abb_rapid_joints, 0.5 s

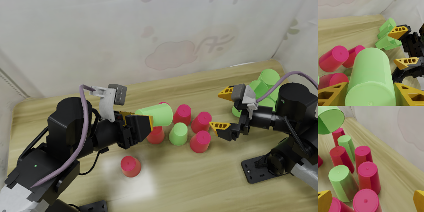R joints 18 20 12 -18 -34 -13, 174 -154 141, 53 77 -36, 81 -58 -4, 86. L joints -41 52 37 -15 27 -34, 179 54 206, 29 -84 -45, -52 -53 66, 45. Camera -5 61 713, 37 -10 -92, -25 -97 0
T_ROB_R: MoveAbsJ [18.1,19.7,12.0,-18.3,-34.0,-13.3], vmax, fine, tool0;
T_ROB_R: g_MoveTo 86.4;
T_ROB_L: MoveAbsJ [-41.2,52.4,36.6,-14.6,26.8,-33.8], vmax, fine, tool0;
T_ROB_L: g_MoveTo 45.3;

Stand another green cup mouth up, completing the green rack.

T_ROB_R: MoveAbsJ [16.2,41.9,7.1,38.6,-55.2,27.6], vmax, fine, tool0;
T_ROB_R: g_MoveTo 87.5;
T_ROB_L: MoveAbsJ [-31.7,69.9,26.9,43.2,53.5,-57.2], vmax, fine, tool0;
T_ROB_L: g_MoveTo 34.8;
